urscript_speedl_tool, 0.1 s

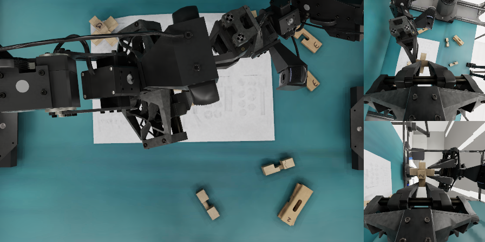R 11 466 99, -87 1 -50, -1 -100 0, 18. L 7 435 60, 57 82 11, 23 -3 -97, 18. Camera 698, 0 100 2, 100 0 0

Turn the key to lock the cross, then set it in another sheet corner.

speedl(in_tool([0.003, -0.006, -0.002, 0.05, 0.05, -0.01]), a=5) # right
rq_move(255) # right
speedl(in_tool([0.003, 0.001, 0.002, 0.82, -0.01, -1.13]), a=5) # left
rq_move(255) # left
